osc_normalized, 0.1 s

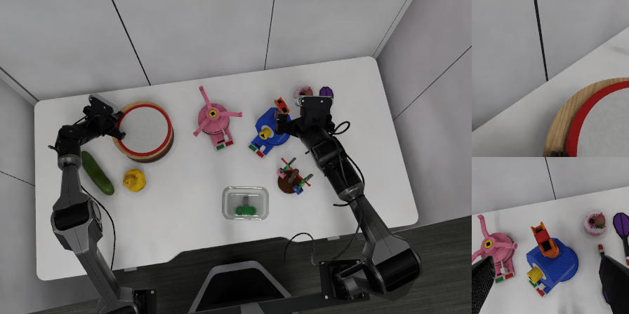R 425 -202 293, 71 9 -70, -6 -98 -19, 89. L 570 305 92, 56 -45 -70, -69 -72 -10, 0. Camera 65 2 1257, 27 -3 -96, -13 -99 0

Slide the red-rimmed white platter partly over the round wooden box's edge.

[0.000, 0.000, 0.000, 0.000, 0.000, 0.000, -0.80, -0.016, -0.017, 0.000, 0.001, 0.000, -0.006, 1.00]
